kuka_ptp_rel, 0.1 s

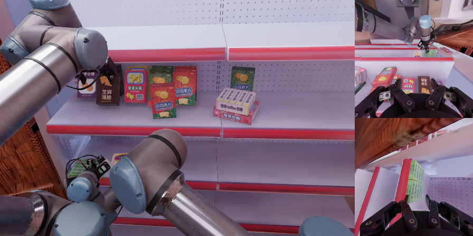R joints 152 -22 73 -191 -128 119, 432 465 -252, 82 23 -52, 51 14 85, 53. L joints 71 -126 113 -104 -82 -15, 377 333 206, 48 -1 -88, 2 100 -1, 87. Camera -344 -3 540, 83 10 -54, 9 -99 -4

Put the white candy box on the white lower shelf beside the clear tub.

R: PTP_REL {A1 -0.89, A2 -1.58, A3 3.78, A4 -4.39, A5 3.54, A6 -3.45}
R: GRIP(52.2)
L: GRIP(87.5)
